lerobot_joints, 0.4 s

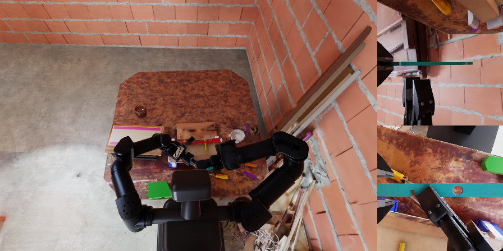R joints -121 -50 109 -151 -78 69 17, 269 -143 209, 10 10 -99, 96 24 12, 32. L joints -74 27 -98 -82 128 61 -33, 271 -78 178, -58 -80 -15, -10 -11 99, 6. Camera -90 4 1328, 49 -1 -87, -4 -100 -1
{"right_j1.pos": -121.2, "right_j2.pos": -49.5, "right_j3.pos": 109.4, "right_j4.pos": -150.7, "right_j5.pos": -77.7, "right_j6.pos": 68.6, "right_j7.pos": 17.0, "right_grip.pos": 30, "left_j1.pos": -73.7, "left_j2.pos": 26.9, "left_j3.pos": -98.2, "left_j4.pos": -81.8, "left_j5.pos": 127.9, "left_j6.pos": 61.0, "left_j7.pos": -33.3, "left_grip.pos": 6}

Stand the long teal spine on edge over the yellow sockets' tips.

{"right_j1.pos": -122.4, "right_j2.pos": -50.0, "right_j3.pos": 108.8, "right_j4.pos": -151.0, "right_j5.pos": -78.4, "right_j6.pos": 68.9, "right_j7.pos": 17.8, "right_grip.pos": 32, "left_j1.pos": -73.7, "left_j2.pos": 26.9, "left_j3.pos": -98.2, "left_j4.pos": -81.8, "left_j5.pos": 127.9, "left_j6.pos": 61.0, "left_j7.pos": -33.3, "left_grip.pos": 0}
